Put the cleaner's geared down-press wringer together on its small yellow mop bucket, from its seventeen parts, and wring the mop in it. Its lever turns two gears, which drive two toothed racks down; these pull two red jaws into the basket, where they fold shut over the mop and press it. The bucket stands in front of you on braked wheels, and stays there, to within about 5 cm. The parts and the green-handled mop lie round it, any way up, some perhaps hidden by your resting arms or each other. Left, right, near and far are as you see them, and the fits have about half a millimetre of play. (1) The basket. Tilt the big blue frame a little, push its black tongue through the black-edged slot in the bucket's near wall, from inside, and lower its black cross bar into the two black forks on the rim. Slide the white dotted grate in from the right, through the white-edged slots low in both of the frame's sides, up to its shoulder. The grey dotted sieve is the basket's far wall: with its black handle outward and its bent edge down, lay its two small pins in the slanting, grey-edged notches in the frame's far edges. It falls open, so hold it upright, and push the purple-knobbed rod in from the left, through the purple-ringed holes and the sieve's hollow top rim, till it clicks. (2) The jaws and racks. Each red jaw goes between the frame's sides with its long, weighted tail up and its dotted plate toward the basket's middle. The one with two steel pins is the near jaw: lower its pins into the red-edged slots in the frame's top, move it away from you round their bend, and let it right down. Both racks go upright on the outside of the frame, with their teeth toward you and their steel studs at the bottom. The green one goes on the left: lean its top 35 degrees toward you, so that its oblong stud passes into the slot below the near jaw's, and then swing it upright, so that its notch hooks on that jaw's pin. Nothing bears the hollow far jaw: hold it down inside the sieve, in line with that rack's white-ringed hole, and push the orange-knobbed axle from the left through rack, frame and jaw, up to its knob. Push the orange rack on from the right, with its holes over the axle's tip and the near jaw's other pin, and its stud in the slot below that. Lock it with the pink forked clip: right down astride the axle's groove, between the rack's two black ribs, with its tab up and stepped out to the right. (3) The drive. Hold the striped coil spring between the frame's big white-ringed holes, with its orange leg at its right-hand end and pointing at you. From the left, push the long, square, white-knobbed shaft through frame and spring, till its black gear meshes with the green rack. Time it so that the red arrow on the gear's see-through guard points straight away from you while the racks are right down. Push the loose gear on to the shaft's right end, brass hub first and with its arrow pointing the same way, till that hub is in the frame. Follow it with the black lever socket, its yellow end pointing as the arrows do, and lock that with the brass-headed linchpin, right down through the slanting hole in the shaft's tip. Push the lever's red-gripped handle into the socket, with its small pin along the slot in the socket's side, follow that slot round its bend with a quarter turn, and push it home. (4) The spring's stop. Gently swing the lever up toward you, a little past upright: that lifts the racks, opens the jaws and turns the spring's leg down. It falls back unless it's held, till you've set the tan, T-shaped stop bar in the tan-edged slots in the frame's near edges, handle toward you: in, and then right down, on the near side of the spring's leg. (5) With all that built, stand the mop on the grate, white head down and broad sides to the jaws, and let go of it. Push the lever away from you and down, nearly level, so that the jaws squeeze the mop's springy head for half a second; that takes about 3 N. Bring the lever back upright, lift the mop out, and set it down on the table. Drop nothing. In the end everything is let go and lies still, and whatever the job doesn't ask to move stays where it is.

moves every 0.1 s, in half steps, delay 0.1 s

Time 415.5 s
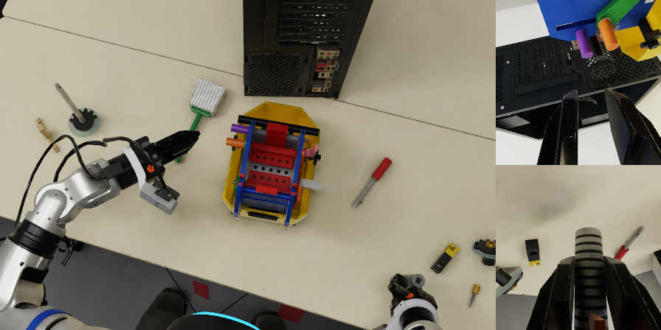C570 R562717280507578563415471545021e561649217 L480686330584514552479598507021e417683269

R433484521514492527490
R429480522515490531490
R437484520512492528490
R436482516513492530490
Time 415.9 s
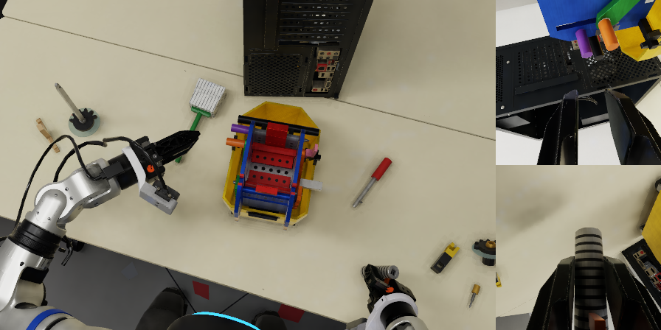C570 R550715283490573568419454537021e562650219 L480686330584514552479598507021e417683269

R430478518514494534490
R441480513512494528490
R437478514513494530490
R431472513514494534490
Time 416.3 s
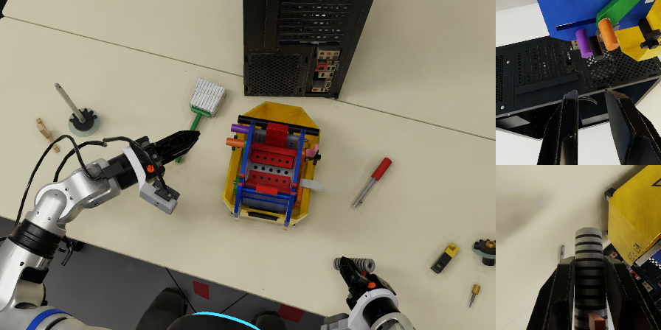C570 R539712286475565572428438530021e563652220 L480686330584514552479598507021e417683269

R443478510510496528490
R444474508510496528490
R434468510512496534490
R446474507510496528490
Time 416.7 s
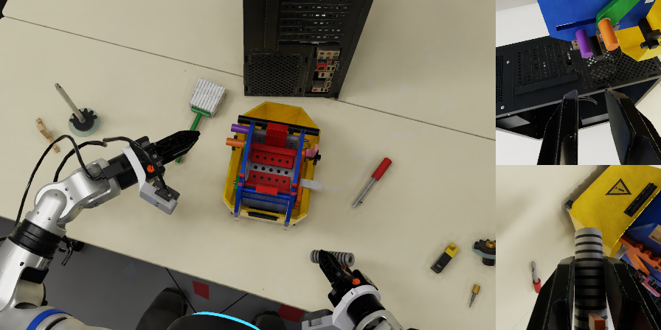C570 R528708288462554575439424523021e564654223 L480686330584514552479598507021e417683269

R448470507511496530490
R443464510514496535490
R428456510516496543490
R432450511517498545490e505544519
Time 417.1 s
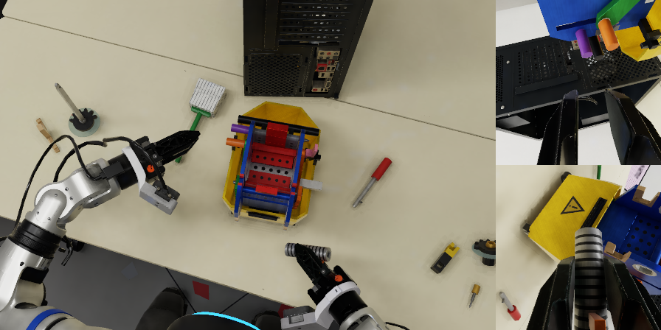C570 R518703290450539577455412516021e565658226 L480686330584514552479598507021e417683269

R439444511519498545490e503548518
R440432517523498543490
R439426519527498542490
R441438513521498544490
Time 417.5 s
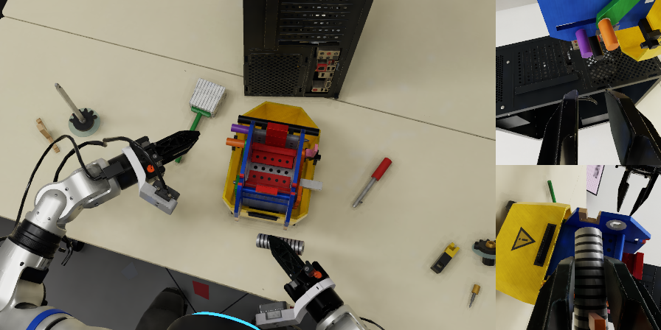C570 R507695292441517579481402507021e565666231 L480686330584514552479598507021e417683269

R463462510515498531490
R482482511509500518490
R495498512507502509490
R492502509506500507490
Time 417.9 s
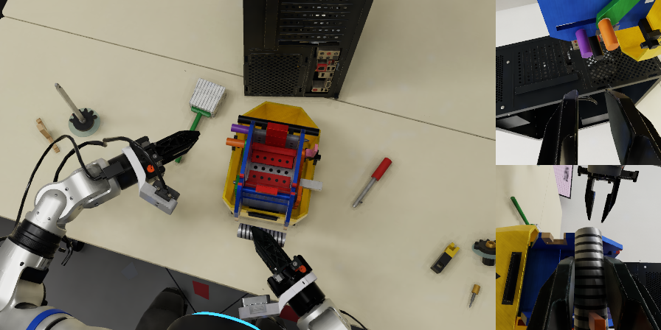C570 R501691294439502580498400501021e564674236 L480686330584514552479598507021e417683269

R492502509506500507490
R493498504505498505490
R496494499
R497492497e500506492
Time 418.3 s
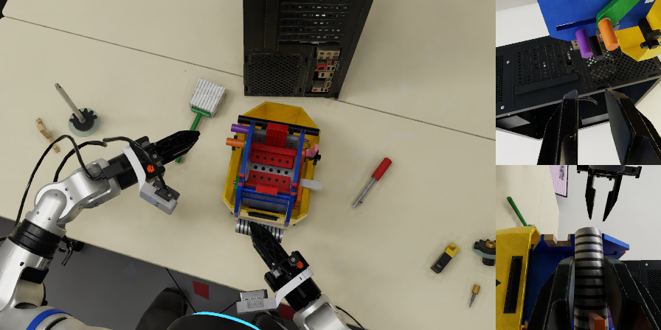C570 R500692296440499580501400499021e563677237 L480686330584514552479598507021e417683269

R495492495e500506492
R495486497
R493482498506496500490
R495488497
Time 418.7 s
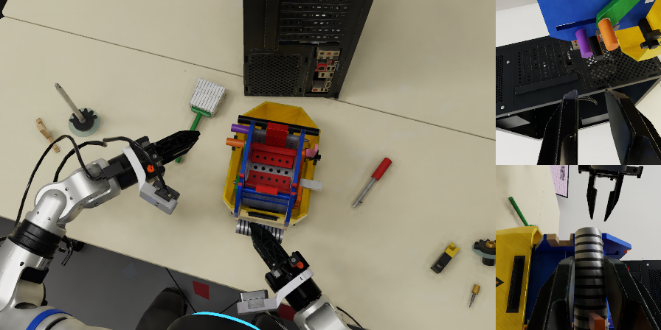C570 R500692296440499580501400500021e563677236 L480686330584514552479598507021e417683269

R497494497
R498496499
hold
hold
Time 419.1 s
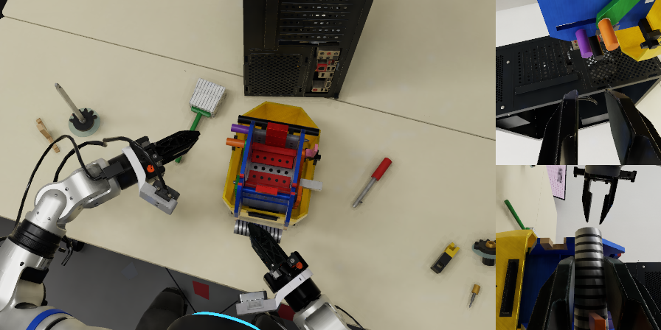C570 R500691296439498579501400498021e563677236 L480686330584514552479598507021e417683269

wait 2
R503502503500502500490
R505500509502504499490
R503500512
R503502512
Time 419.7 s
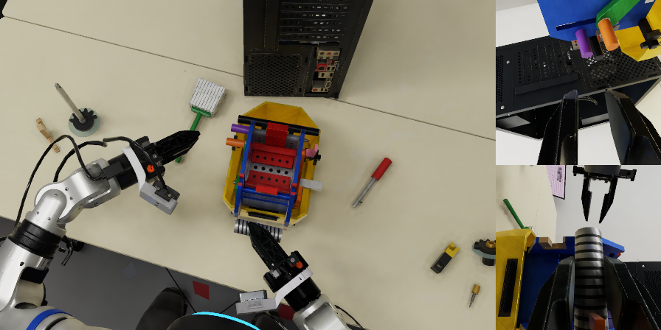C570 R500691296440498580501400498021e563677236 L480686330584514552479598507021e417683269

R503502512
R503502512
R501502512
R503502512
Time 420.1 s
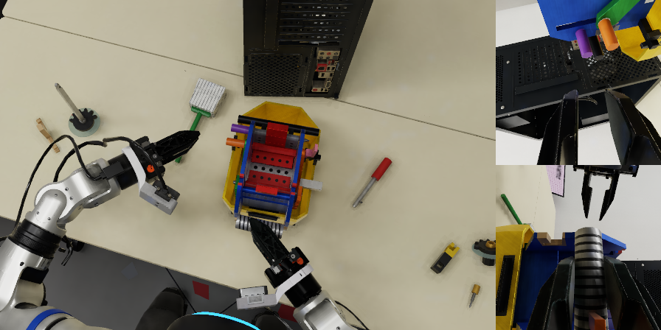C570 R501691298440497580500400497021e563678237 L480686330584514552479598507021e417683269

R502500508
R502500506
R501500504
hold
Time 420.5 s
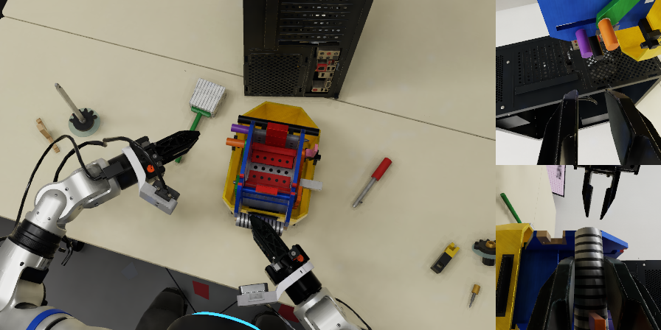C570 R501691299440498580501400497021e563678237 L480686330584514552479598507021e417683269

hold
hold
hold
hold
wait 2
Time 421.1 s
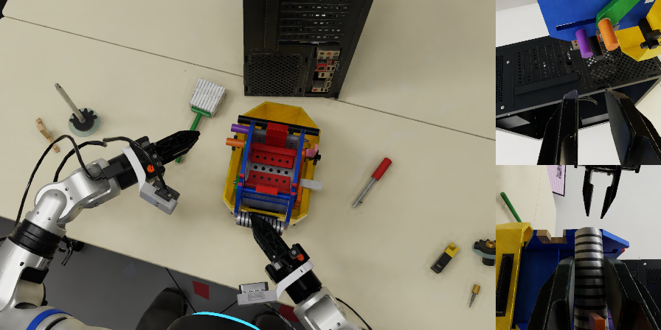C570 R501691299440498580501400498021e562678238 L480686330584514552479598507021e417683269

R502498508
R502500514
R503500518
R504502515
R503500512
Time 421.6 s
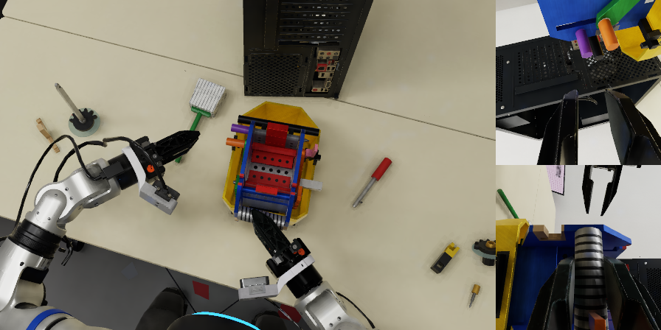C570 R501691301441497580501400497021e562677239 L480686330584514552479598507021e417683269

R501500512
R502500516
R501500512
R502500506
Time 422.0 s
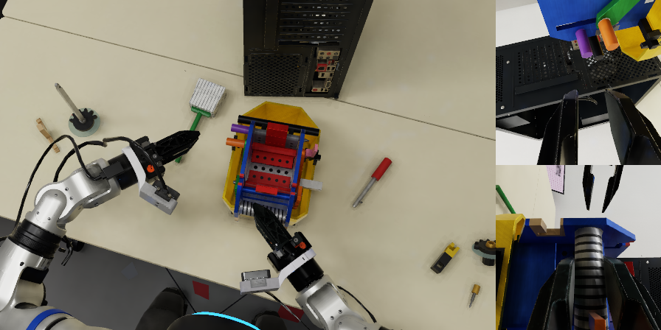C570 R502691304441497580501400498021e562677240 L480686330584514552479598507021e417683269

hold
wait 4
R499498502
R499496502
hold
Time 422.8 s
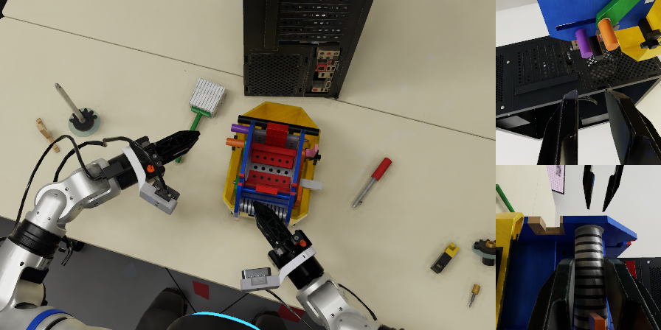C570 R502691304441498580501400498021e562677240 L480686330584514552479598507021e417683269

hold
hold
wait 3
L488496503498494484510
L479490506496490470510
